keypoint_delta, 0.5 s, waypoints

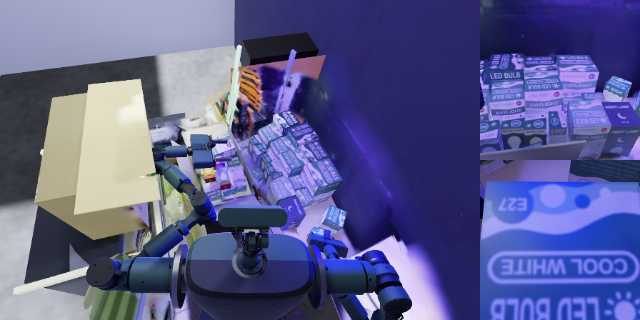R 412 1203 354, 16 81 56, 97 -2 -25, 86. L -35 891 621, 97 19 18, 20 -8 -98, 86. Camera 1369, 2 84 54, 100 -2 0

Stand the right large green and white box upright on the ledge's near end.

R499406489499501499499502499 L500500500
